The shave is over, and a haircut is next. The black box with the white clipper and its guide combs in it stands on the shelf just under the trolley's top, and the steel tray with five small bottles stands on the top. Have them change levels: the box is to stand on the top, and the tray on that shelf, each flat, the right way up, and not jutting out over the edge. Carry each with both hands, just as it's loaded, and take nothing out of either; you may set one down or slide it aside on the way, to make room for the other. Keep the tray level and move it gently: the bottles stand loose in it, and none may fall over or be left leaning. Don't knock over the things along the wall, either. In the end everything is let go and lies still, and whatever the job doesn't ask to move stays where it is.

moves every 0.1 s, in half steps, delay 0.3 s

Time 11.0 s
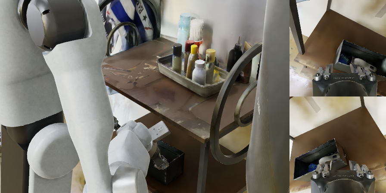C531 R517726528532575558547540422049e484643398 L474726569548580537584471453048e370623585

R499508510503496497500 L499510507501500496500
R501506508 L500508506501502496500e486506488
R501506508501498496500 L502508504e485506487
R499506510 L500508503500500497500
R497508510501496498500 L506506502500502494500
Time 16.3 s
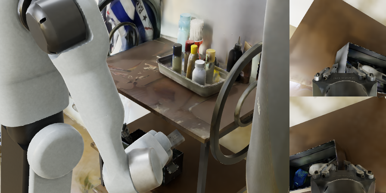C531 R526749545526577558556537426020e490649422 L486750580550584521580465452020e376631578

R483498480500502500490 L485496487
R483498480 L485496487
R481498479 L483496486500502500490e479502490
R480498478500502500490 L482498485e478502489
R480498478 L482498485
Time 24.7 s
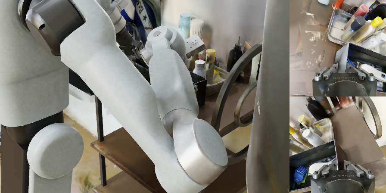C531 R537660524533578553544537418019e518620395 L503661565553584513571464440020e391579609

R500506500 L500508506
L502504504
L502502504
L502502504
L502502504
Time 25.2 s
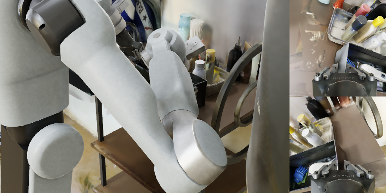C531 R537662525533578553544537418019e518620395 L503662565553584513571464440020e391580609

L502502504
L502502504
L502502504
R500500500501500498524 L502502504501498498522
R500500500501500498524 L502502504501498498522
R500502497498502499520 L499504502500500500519
R498502499498500499506 L498504499500500500506
R495500503
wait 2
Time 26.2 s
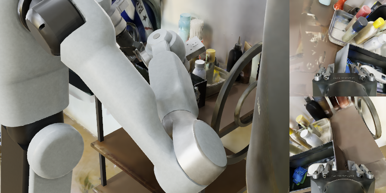C531 R537662524534578553544537418041e518620395 L503662566553583514572464440041e391580609

R503480497 L499480502
R505460494 L496460505
R514432496 L499428517
R520418498502500501500 L499414523503502500500
R525438508502500501500 L508438528
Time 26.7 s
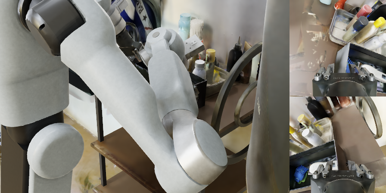C531 R537660524534578553544537418041e519620395 L503661566553584514572464441041e390579609

R527468515502502501500 L512470526503502500500e490504499
R520490517499502504500e526480516 L510490529e493510499
R519492518499500504500e528476516 L511490533502500501500
R524492515500500503500 L510492532
R521496515499502504500 L514490530503502500500
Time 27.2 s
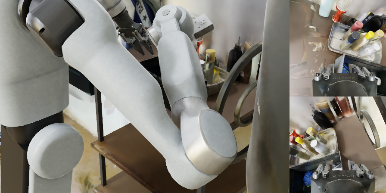C531 R540647526532578553544538418041e524616399 L503648572552584514571466439041e386575609

R519500518499502504500 L515494531
R518500523500500506500e520484517 L514496533503500500500
R519504521e522476514 L516496534503500500500
R526502516499502504500 L515496531503502500500
R514502509 L512496520e503512500
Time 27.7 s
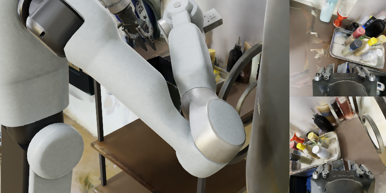C531 R545646530530580553542539418041e528614403 L505647577551585514570467437041e386575609

R512500510 L510496516e504512498
R512502513500500503500e514484512 L509500518502502501500
R513502516499500504500e518480513 L510498522
R517502511 L512496520
R515502510499502502500 L511494517502500501500
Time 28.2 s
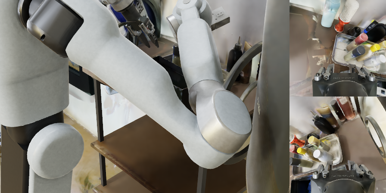C531 R548646534526581553541541418041e531611406 L508647584551585515570469436041e386576609

R509504511499500504500 L513494516
R508502509e512484507 L511494515
R511500509e512482505 L508496515501502498500
R512500505 L508496512
R509502505500502503500 L505496512
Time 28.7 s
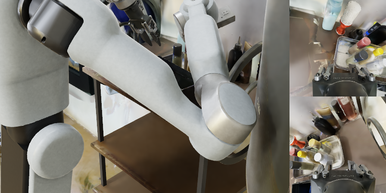C531 R551646537524582553540541418041e534609409 L510647588550585515570471435041e387576609

R505502507 L505496512
R506502508 L507496514502500501500e504510498
R506500508500500503500e510482506 L507496514e506510500
R506500508e512480505 L507498511
R513500503 L505498510
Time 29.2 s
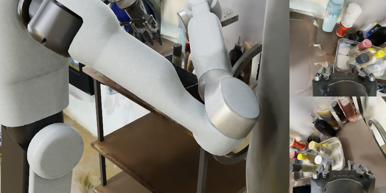C531 R552646539523582553539542418041e536607410 L511647590550585515569471434041e387576609

R510502503499500502500 L508498509503500500500
R508502506 L508498509
R506500508500500503500 L505498510
R505502507 L504498511
R503502505e507488504 L505496507
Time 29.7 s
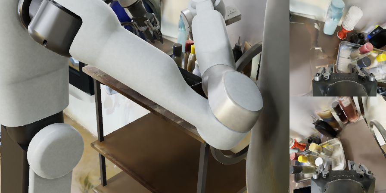C531 R554646540522582552539542418041e537604412 L512647593549585516569472434041e388577609

Re506488502 L505496504
L504496501
R505500497 L503496500
R504500498 L503496500
R504500498 L503496500
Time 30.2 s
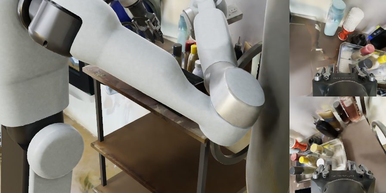C531 R554646542521582553539543418041e538603413 L512648594549586516570473434041e389577609

hold
hold
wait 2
R506510505 L507510504500502500490
R509518511 L515518507500502500490
R505514510 L508518506499500502493
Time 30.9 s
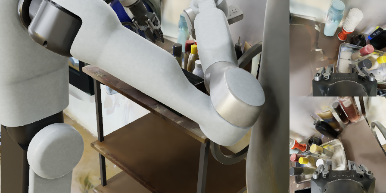C531 R555646542521582553538543418041e538603413 L513647594549585516569473434041e389577609

R504516511 L505522507
R508520515 L511524509
R508526515 L512530507
R507524516 L514528509
R507520514 L509524508
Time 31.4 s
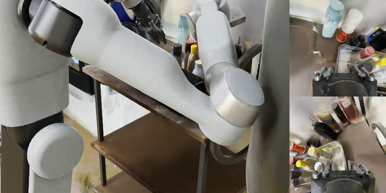C531 R557649544521582553538543418041e538604414 L516650596550585516568472433032e391578609

R507522514 L509526508
R507524514 L510530506
R506528515 L510532506
R506526515 L511530509
R504522511 L508526509e510522495
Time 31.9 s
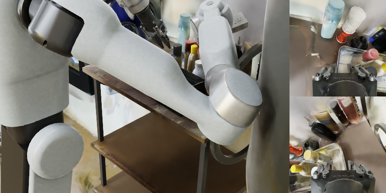C531 R560655547521582553538543418041e538606417 L520655597550585516568472433032e394580609

R502524510 L505528507e507524495
R502528510 L505530504
R501532508 L505532504
R499528507 L505530504
R499530507 L502532504
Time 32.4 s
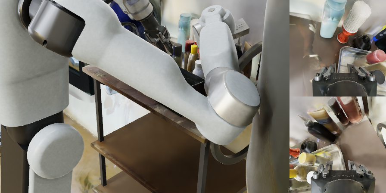C531 R562660550521582553538543418041e538608419 L523661599550585516568472433032e397584608

R499530507e501502508 L503532503
R497520503499500502460e502498507 L500524503502498501468
R500506503498500499460 L496512502502498501468
R499498504500500500470 L497504500499500502478
R499502502500500500490 L497504500499500502495
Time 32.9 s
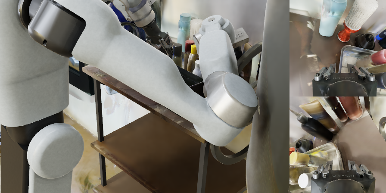C531 R563667551521583552538543418036e537609421 L525667600550585516569472433027e399586608

R500502500500500500491 L496504502499498502495
R500500500500500500491 L494506500500498500495
R499500502500500500491 L496504502
R497494500 L494496500
R498486499 L494488498
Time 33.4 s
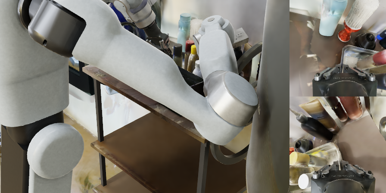C531 R563667551521583552538543418010e537609421 L525668600550585516569472433006e400587608

R497464497 L494468498
R497444497 L496448499
R500424500 L500426500e487492502
R500418500 L500422500e487494502
R500420497 L498424499
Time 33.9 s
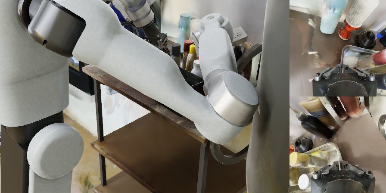C531 R561665550520584551537542417010e538608421 L523666598548586515569473433005e399586608

R498422499 L498424499
R500422500 L499426502
R500426500 L499430502
R502444501 L502446501
R504458501 L503460503
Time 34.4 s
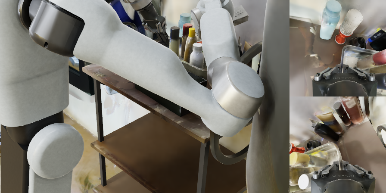C531 R559649549520584551537542417010e540604421 L521650597548586515569473433005e397583609

R504474501e507480495 L503478503
R503482503e507482495 L503484505
R503486503 L503488505
R503488503 L503490505
R505488504 L503490505
